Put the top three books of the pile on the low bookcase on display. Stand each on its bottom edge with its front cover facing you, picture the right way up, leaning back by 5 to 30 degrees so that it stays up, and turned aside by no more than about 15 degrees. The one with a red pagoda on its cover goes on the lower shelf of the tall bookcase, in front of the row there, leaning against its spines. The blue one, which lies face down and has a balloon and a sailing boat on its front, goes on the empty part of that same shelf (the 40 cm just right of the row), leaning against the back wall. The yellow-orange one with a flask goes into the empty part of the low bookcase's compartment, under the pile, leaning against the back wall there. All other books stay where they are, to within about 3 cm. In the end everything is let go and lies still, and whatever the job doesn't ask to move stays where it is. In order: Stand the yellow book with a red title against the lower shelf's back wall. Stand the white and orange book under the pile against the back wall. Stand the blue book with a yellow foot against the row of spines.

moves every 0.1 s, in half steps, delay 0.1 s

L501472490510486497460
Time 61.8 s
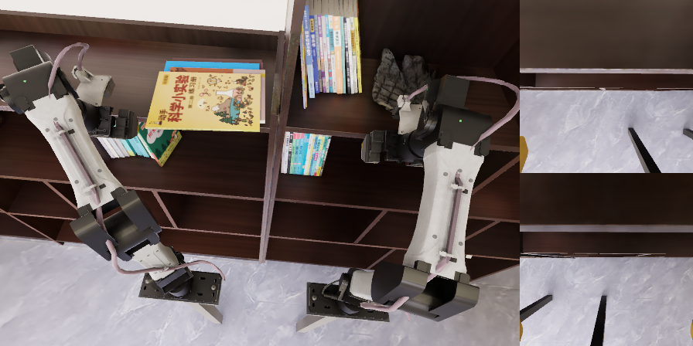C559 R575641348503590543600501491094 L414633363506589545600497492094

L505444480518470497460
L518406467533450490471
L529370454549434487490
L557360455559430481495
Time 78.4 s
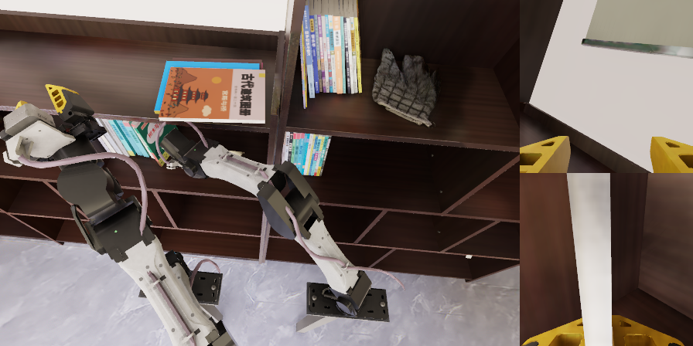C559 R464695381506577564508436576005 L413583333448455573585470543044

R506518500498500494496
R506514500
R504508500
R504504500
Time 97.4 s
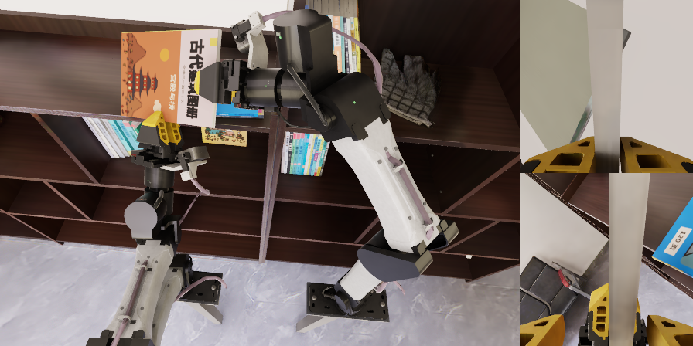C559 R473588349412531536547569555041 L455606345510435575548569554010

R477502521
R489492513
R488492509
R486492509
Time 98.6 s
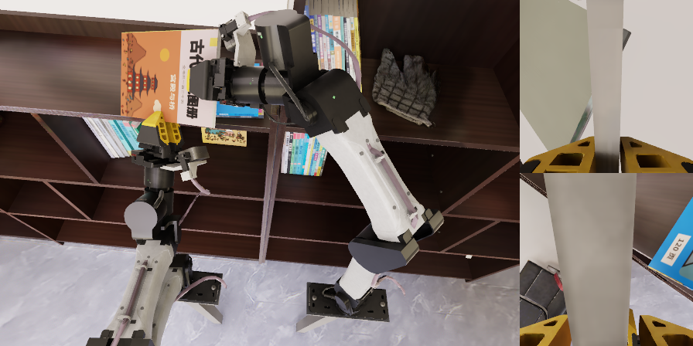C559 R469590352413532538549569554036 L455606345510435575548569554010

R500500500500500500464
R500500500500500500487
R500500500500500500491
R500500500500500500491
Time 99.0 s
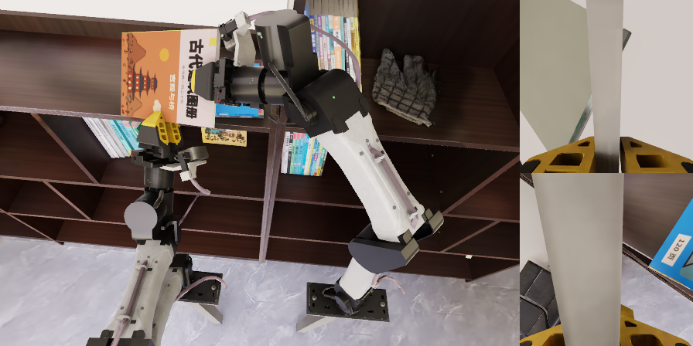C559 R469589352413532538548569554010 L455606345510435575549569553010

R500500500500500500491
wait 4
L500502500500498502536
L500500500500498502536
L500504502498500500523
R504490496 L500506506
R506486492 L500506504496502496500
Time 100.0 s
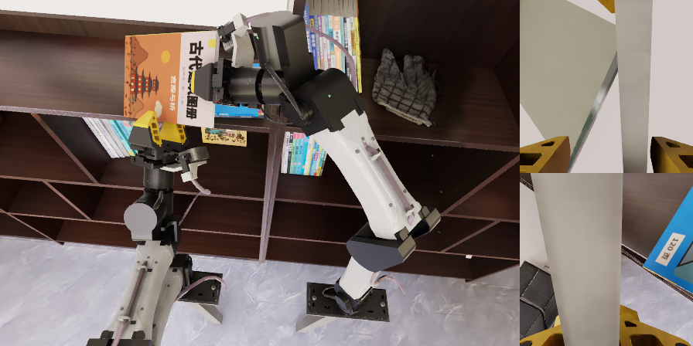C559 R468592354414534538550568553010 L455605344510433574546569556045

R506486492 L500506504496502496500
R506486492 L497522484
R506486492 L498538464
R506486492 L470554472492492494500
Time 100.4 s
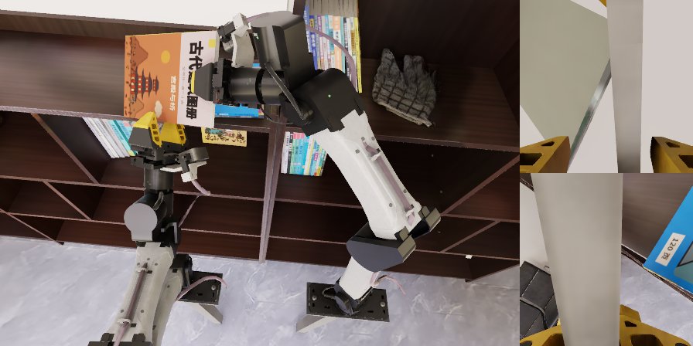C559 R468592354414534538550568553010 L454607344509435576546570554045

R506488492 L445552485490482493500
R532488492510500495491 L407562519475466491500
R560488493517500489491 L388568541467456492500
R585490483527500480491 L383550553470458494500
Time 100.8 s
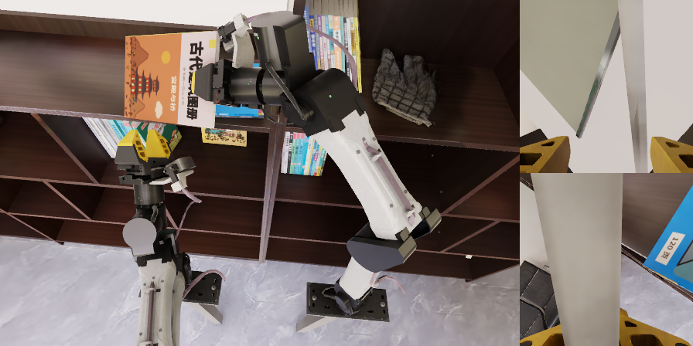C559 R470592353414535538551568553010 L442614341492440579538572558045

R597490480533500476491 L386536565470462494500
R594504468532496470491 L417486561484478497500
R586518463530494468491 L453432547500490502500
R576532460526492464491 L485430525508498506500
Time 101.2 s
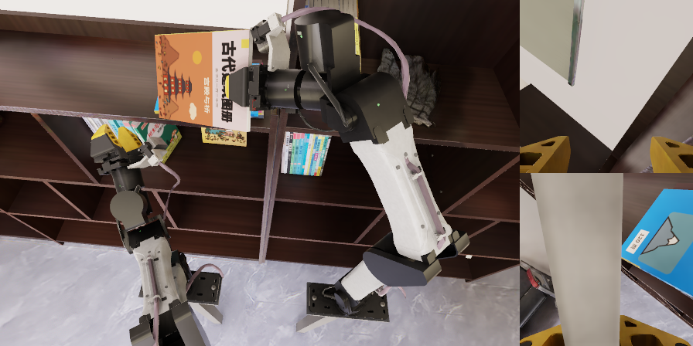C559 R486589348419538544558554560010 L423621353470457585531580551045

R572540456522490463491 L498454506508500506500
R568544456522490461491 L502474498506500506500
R566548456522490461491 L502478498504500504500
R564554458522492459491 L502480500
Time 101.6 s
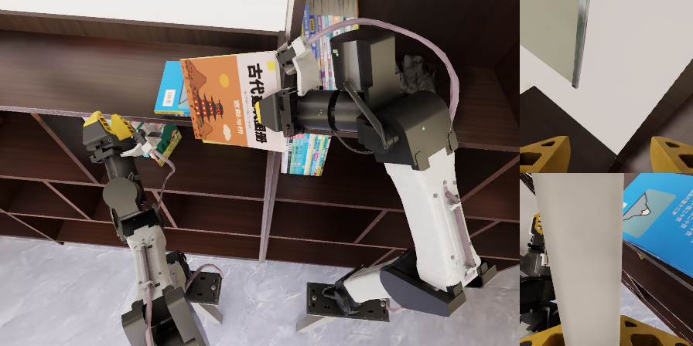C559 R498593339424547545564538567010 L422617355470455584530580553045

R566560462520492457491 L502480498504500504500
R566566466517494453491 L502484500
R566570468515494451491 L502492500
R565574474515494451491 L502494500
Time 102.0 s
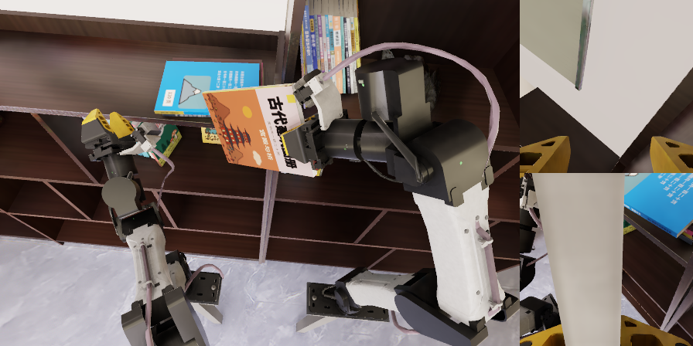C559 R509600328432557546566519573010 L422615355470454584529579554045

R567578478515496449491
R569582486513496447491
R572584490511498445491
R574584502509502443491
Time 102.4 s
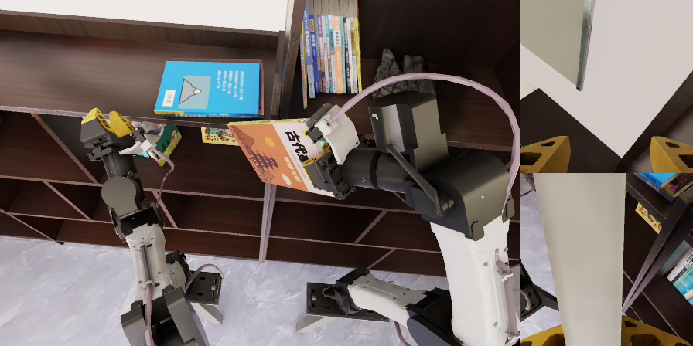C559 R520610321444566550566499575010 L422614355470454584528579554045

R575584510509504443491
R577578520507508444491
R579572523505512446491
R582564527503514448491
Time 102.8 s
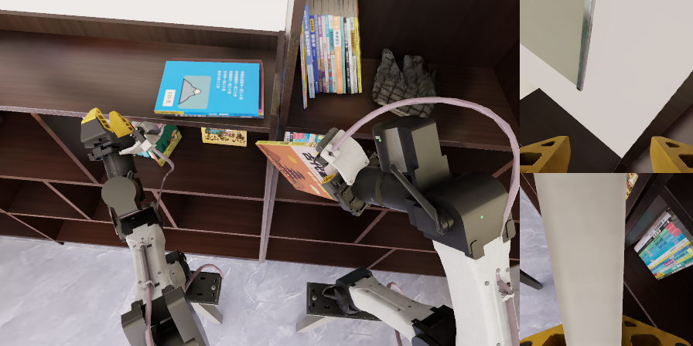C559 R531621320462574555565479573010 L422614355470454583528579554045

R586558529501518450491
R582558535503516452491
R579560542505514452491
R561574545503504450491
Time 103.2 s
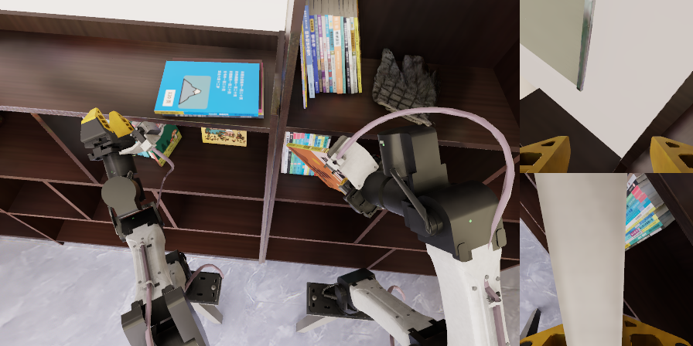C559 R543628324482577562566463566010 L422614355470453583528579554045

R545588543499496450491
R527600543493490450491
R516606539491486450491
R510608535489484453491
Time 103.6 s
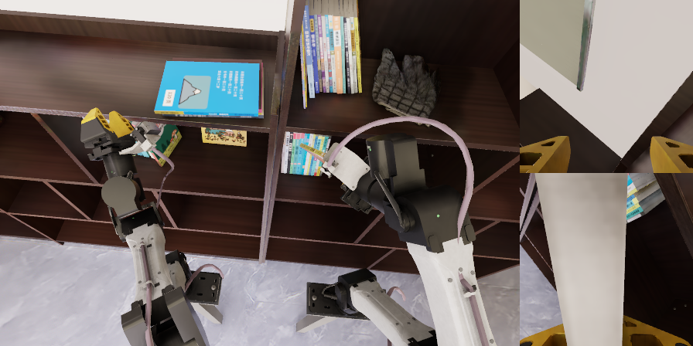C559 R548640332495576565556448565010 L422614355470453583528579554045

R506610530487482453491
R507610524485482455491
R507610522485480457491
R509612520484480461491
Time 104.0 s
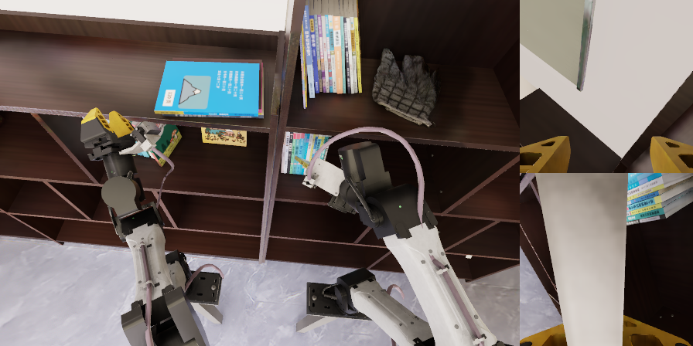C559 R547655337501578563538441571010 L422614355470453583528579554045

R509614518482480461491
R509618516480480465491
R511620511478480467491
R509620510478480473491
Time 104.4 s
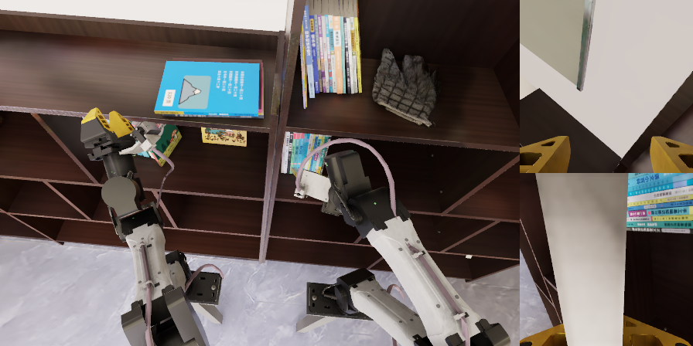C559 R546670341503579561523440577010 L422614355470453583528579554045

R504622506479480477491
R496620504481486483491
R492618500481492485491
R494606496483496487491
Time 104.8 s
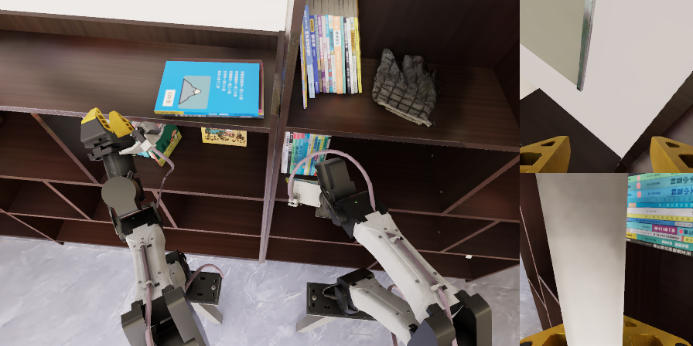C559 R544685344503581559512442580010 L422614355470453583528579554045

R496594492485500489491
R503568488487502489491
R511548485487504489491
R517534485489506491491
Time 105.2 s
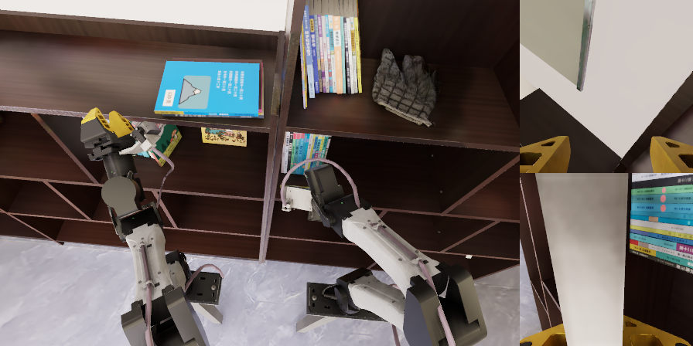C559 R541695346502583556509444582010 L422614355470453583528579554045

R517530487491506490491
R517530487491506490491
R517530487491506490491
R515526487493504490491
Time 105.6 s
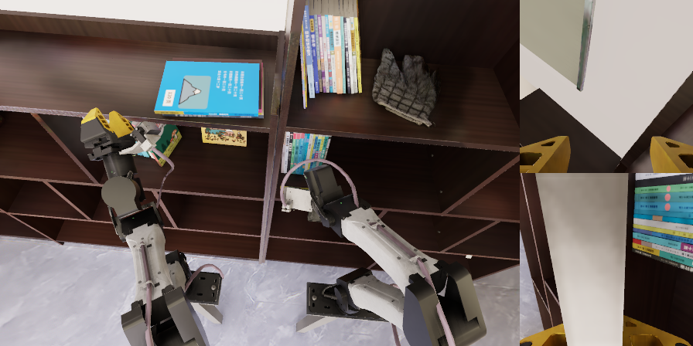C559 R542696345503583555509445583010 L422614355470453583528579554045

R512516491496502494491
R506506496
R502504498
R502504498
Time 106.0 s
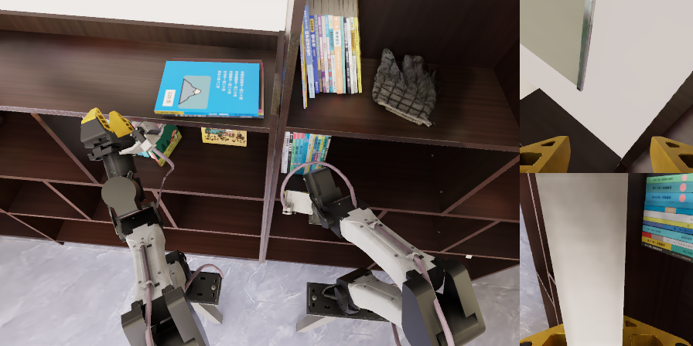C559 R543698344506584553509446584010 L422614355470453583528579554045

R502504498
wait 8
R505486514512500495540
R506472530524500493540
R504456538534496492540
R502448538540492494524
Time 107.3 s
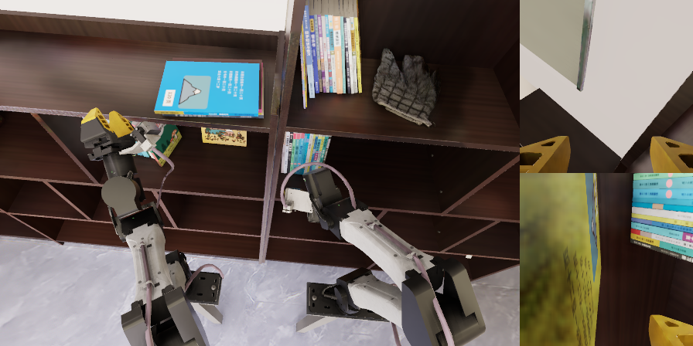C559 R544697347509580560509440579052 L422614355470453583528579554045

R498440538542488494516
R496436538540486494505
R494438542540482496500
R493440545542480496500
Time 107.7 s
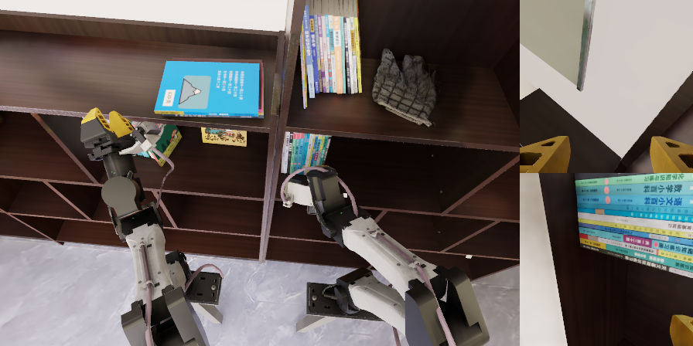C559 R543689355507563577505423563071 L422614355470453583528579554045

R493446550540478496500
R491454555538476496500
R493466558536476496500
R495482556532476494500
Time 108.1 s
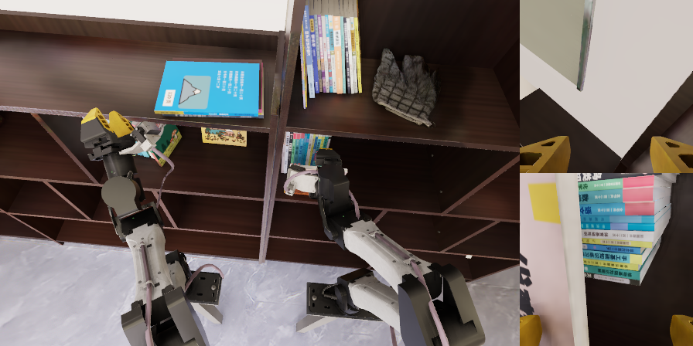C559 R544677367503538592504408538071 L422614355470453583528579554045

R497502554528480492500
R497514554524484493500
R499536550508488494500
R501546546496490494500
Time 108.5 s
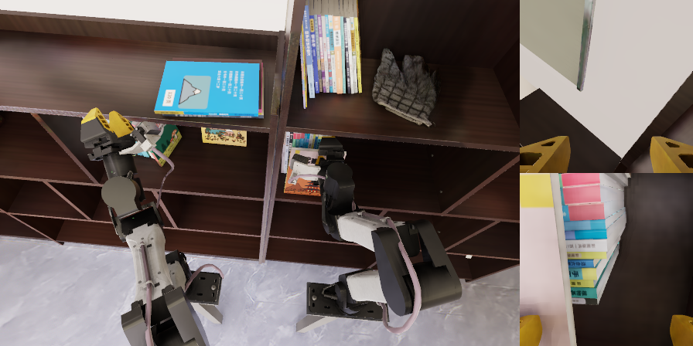C559 R546675378501519598502402519071 L422614355470453583528579554045

R496522532496492496500
R489490525504490500500
R484470499510490501500
R483474475510490501500
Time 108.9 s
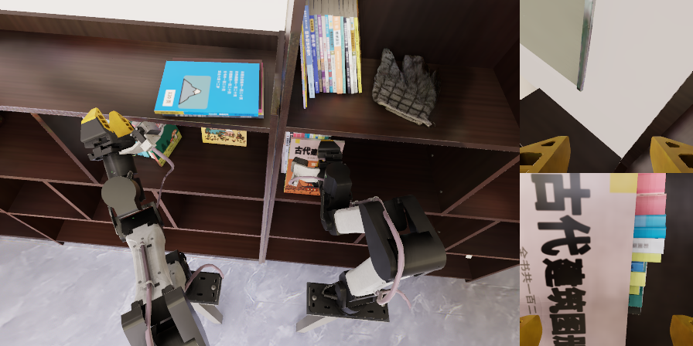C559 R548683380501524597500403524071 L422614355470453583528579554045

R481480447506492500500
R480482429506492500500
R483478453508494500500
R491484479506496500500
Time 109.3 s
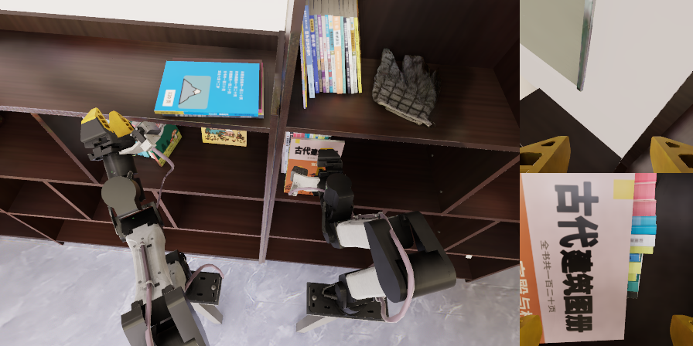C559 R546682372499522597499403522071 L422614355470453583528579554045

R494488496
R490484499504496502500
R490484501504494502500
R490484501504494502500
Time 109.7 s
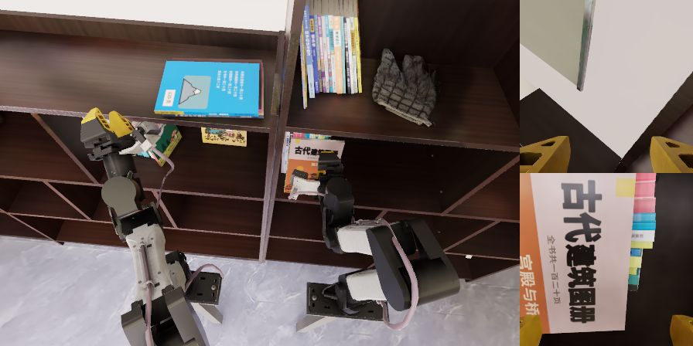C559 R547682370500522598499402522071 L422614355470453583528579554045

R490488501504494502500
R492492500
R494496500
R494496500
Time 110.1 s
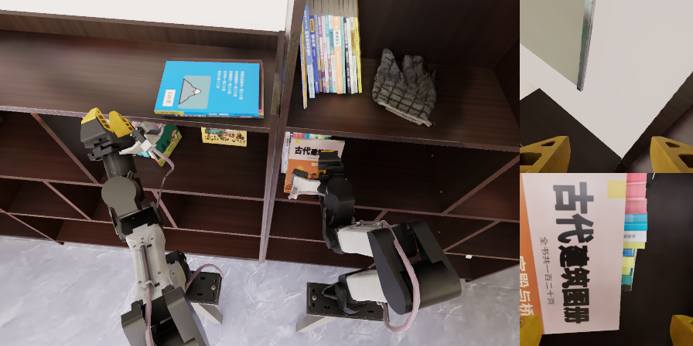C559 R546681370499521598499402521071 L422614355470453583528579554045

R496496500
R498496500
hold
hold
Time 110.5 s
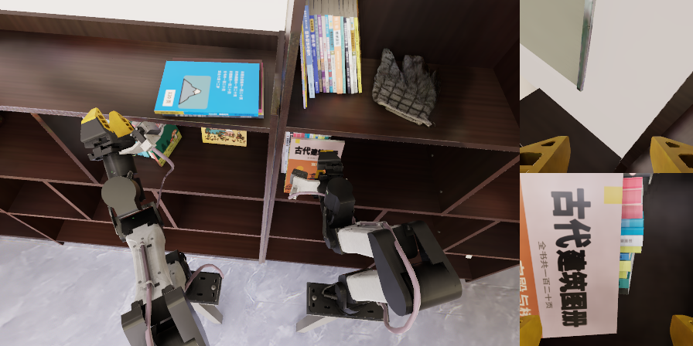C559 R545680370498520598500402520071 L422614355470453583528579554045

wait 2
L522512499492500502500
L544522497486498505500
L566530490479496509500
L569538486473490512500
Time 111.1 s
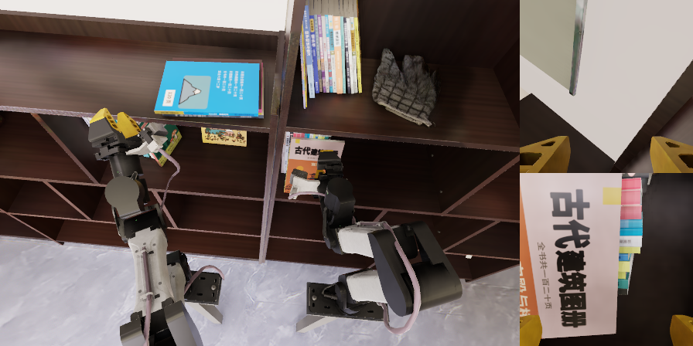C559 R545680370497520598500402520071 L428615355474457587530582549045

L567540486469488514500
L561534488467486516500
L553520485469484518500
L549508483469484520500
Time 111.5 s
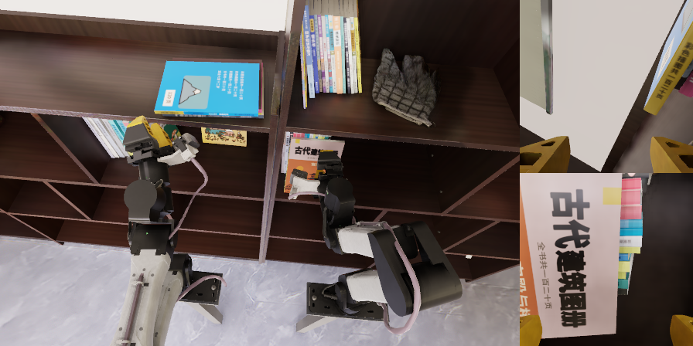C559 R545680370497520598500402520071 L445621354482472594527591532045

L545502479471484520500
L543502477471486520500
L547504479471486522500
L553506481469488526500
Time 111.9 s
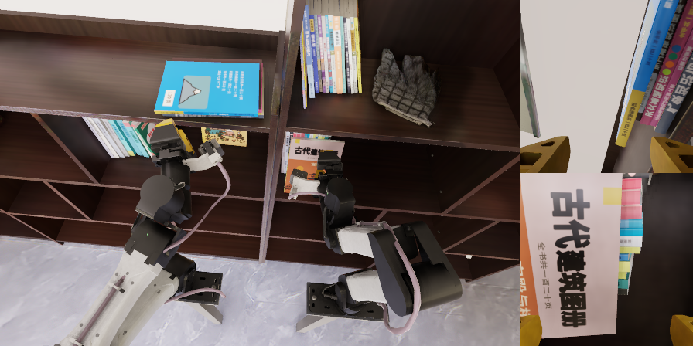C559 R545680370497520598499402520071 L459622352489486598518597516045

L556508507470486528500
L556504529474484528500
L527502549483484519500
L501506554491490513500
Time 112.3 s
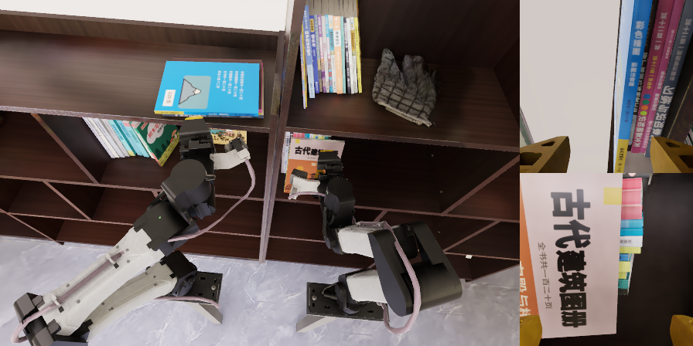C559 R545680370497520598499402520071 L472622355489500599504600500045

L488504535496494506500
L493492514
L502490504
L500494502
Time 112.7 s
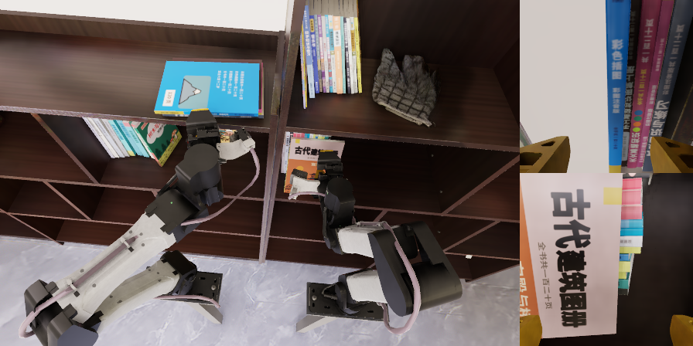C559 R545680370497520598499402520071 L472624360485504599500600496045

L498496502
L496496502
L496496502
hold
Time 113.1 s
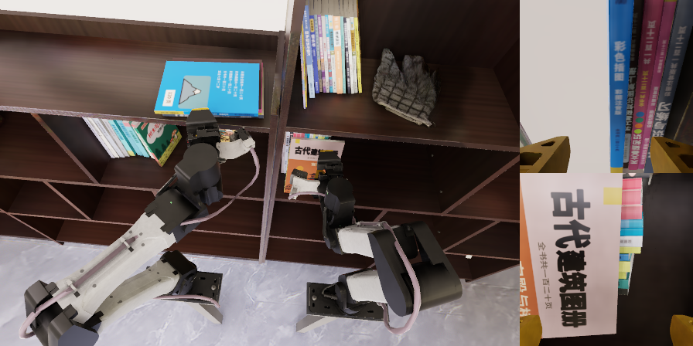C559 R545680370497520598499402520071 L472623360486503599500600497045

hold
hold
hold
L499500512
L497500524
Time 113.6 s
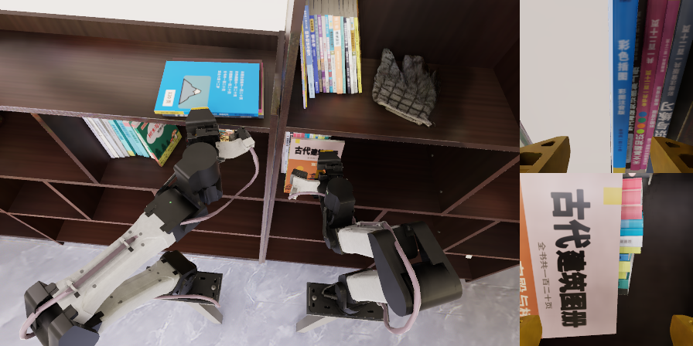C559 R545680370497520598499402520071 L471623361486503599500600497045

L498502534
L502504536
L504502532
L504500526
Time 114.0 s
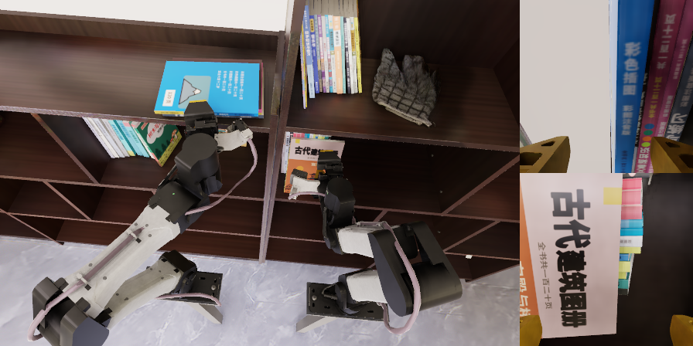C559 R545680370497520598499402520071 L470623366484503599500600497045

L505500516
L504500508
L504502502
hold
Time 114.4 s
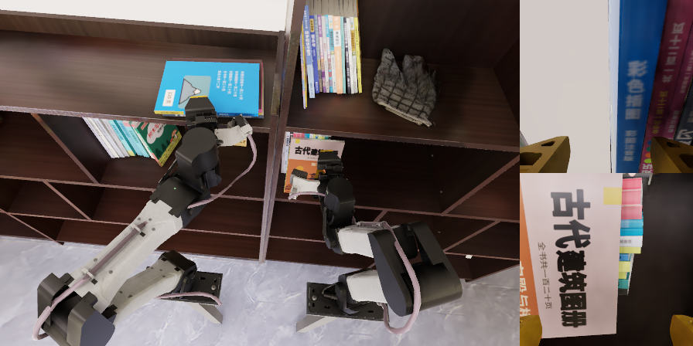C559 R545680370497520598499402520071 L470623369485503599500600497045

hold
R494500496494498498522 L502504500500500500460
R489500489488498499522 L502508500500498500460
R481488483488496499511 L500508500500498500480
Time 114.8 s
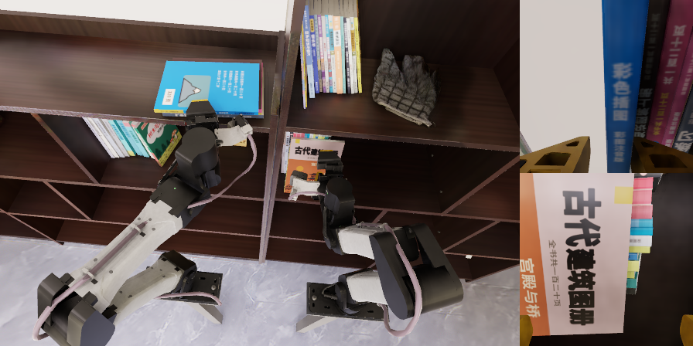C559 R545683369497525597498403525087 L470623369486503599500600497016

R475474481488494501500 L500506498500498500492
R475470475486494501500 L496488472500500498492
R474466471484494503500 L495470446500500500492
R476460467484494503500 L483446415511496479492
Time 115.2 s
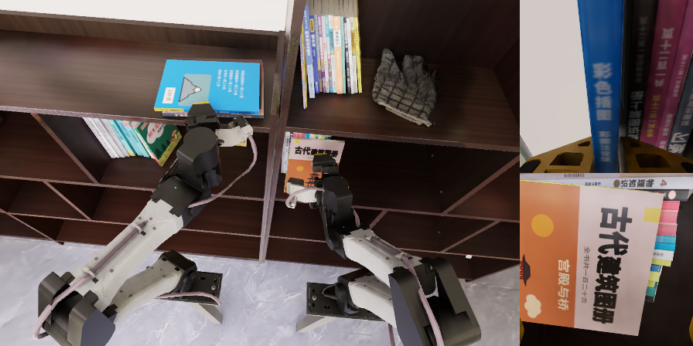C559 R542684362494540592493408539093 L471623368486505599499600495010

R476458465484496505500 L476428397524494459492
R478452459484496505500 L468416390532494430492
R479450457482496505500 L458420390531496414492
R481440453482496505500 L468438406521504411492
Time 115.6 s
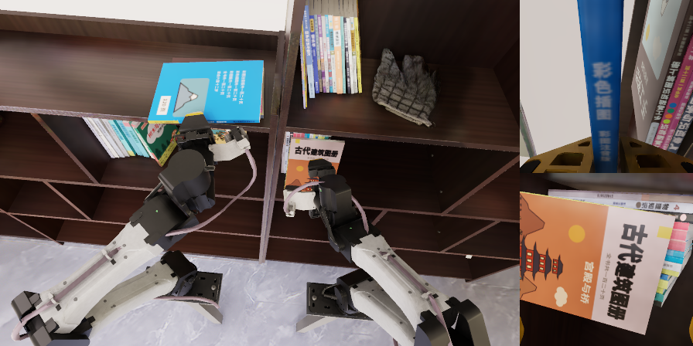C559 R538681353490554583488416553093 L471613352491497600517599505010

R481432453482496505500 L483448419513512413492
R485420451482494505500 L504456432503520420492
R489412451480496505500 L521468441496526428492
R489402447478494507500 L539486444488534439492
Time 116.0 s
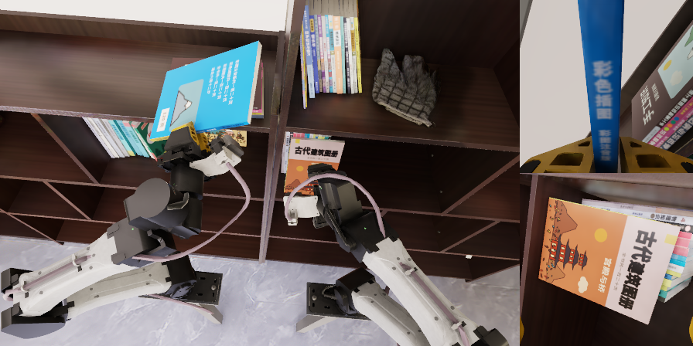C559 R537673341488568573482427566093 L471604338501491600555583507010

R487398443479494509500 L549496445485540445492
R487400441477492509500 L555504443481544449492
R487408441477492509500 L555510441479546449492
R487422451479494509500 L556526437475548449492
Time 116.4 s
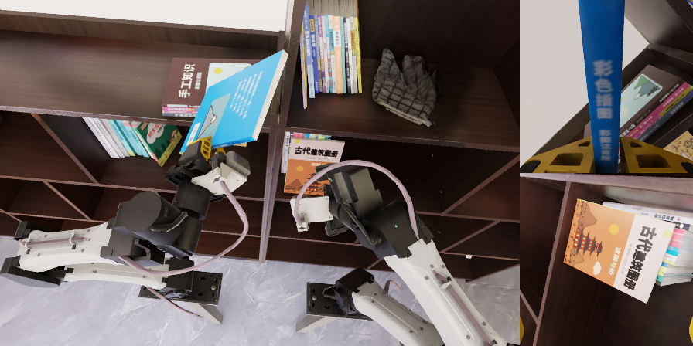C559 R539657328486577562479437575093 L481604328525495597572568484010

R486436459480494509500 L556540435473550449492
R485464479488496509500 L552564435467550448492
R482484495494498508500 L554588437463548448492
R486498501494500504500 L555608451459544450492
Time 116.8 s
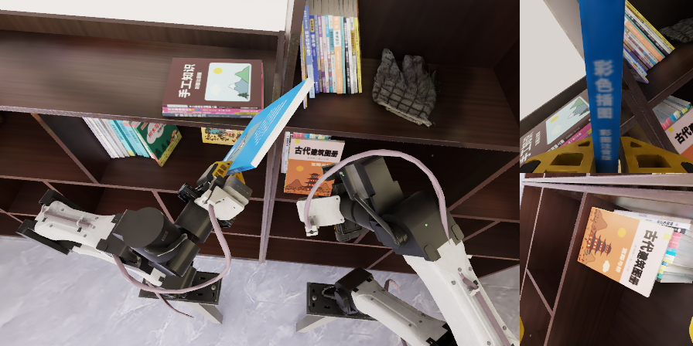C559 R539647321483582555478442578093 L489610318551498586576547456010

R488500503494500504500 L556618463457540450492
R488500503 L551616481457534456492
R488500503 L546612497458530464492
R492500502 L537602508460526474492
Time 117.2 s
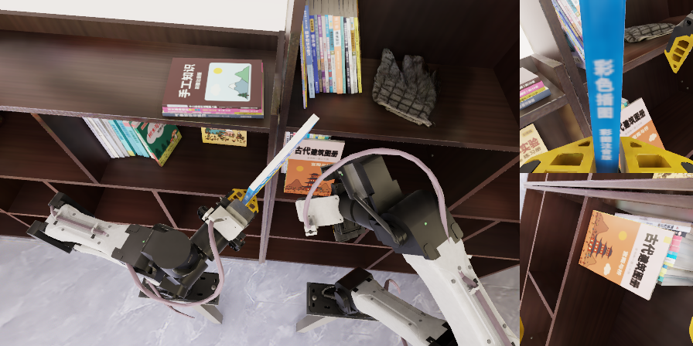C559 R538647321482582554478443579093 L496628315565501576574523437010

R494498502 L535600508463526480492
L536598502467528488492
L536598502470528494492
L534594500472528498492
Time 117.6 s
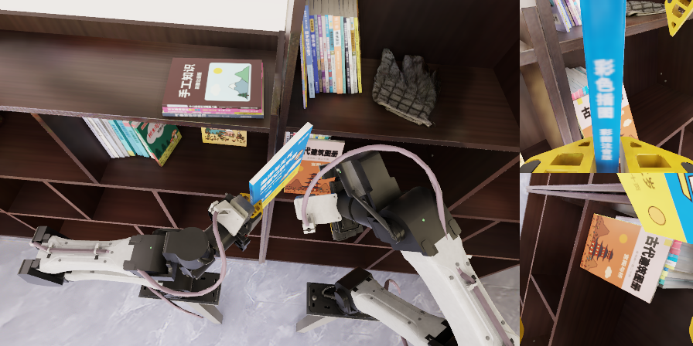C559 R537646321481583553479444580093 L499643320569507572572507430010

L530592500474528502492
L528586498478528503492
L528580496480530503492
L530570494488532507492
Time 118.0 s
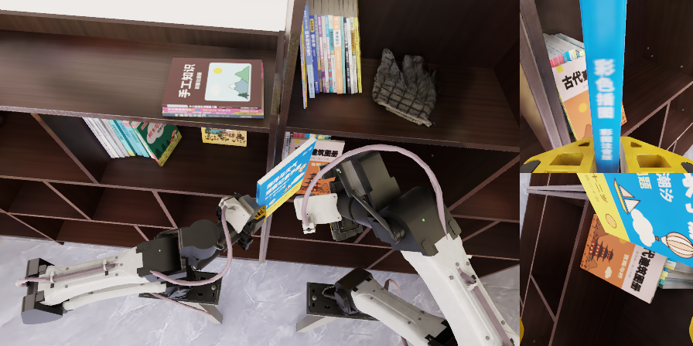C559 R537646321481583553479444580093 L502658324574518565566501425010

L532568494495536512492
L534556494505540518492
L534546494515544523492
L534530498529548524492
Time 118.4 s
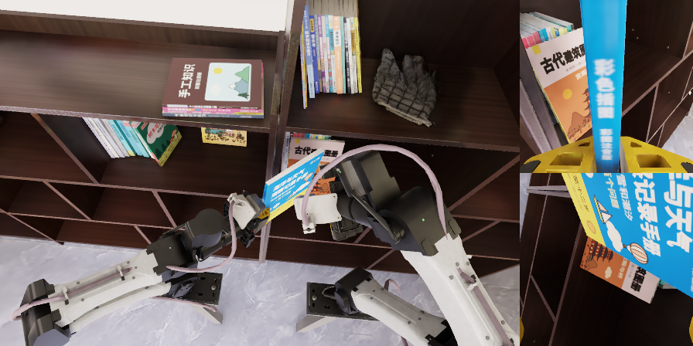C559 R537646321481583553479444580093 L505667328579525555557502418010

L534522502541552524492
L533512510556550525492
L531510514568550528492
L525502515570542526492
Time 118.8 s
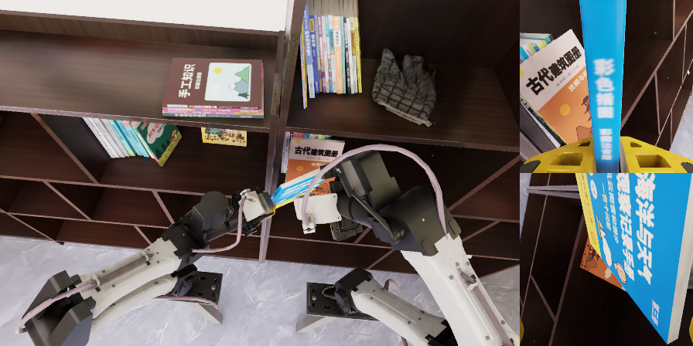C559 R537646321481583553479444580093 L510669333585526545539524411010

L521496515568534524492
L516488503549524515492
L512480497532516506492
L508474496520510499492
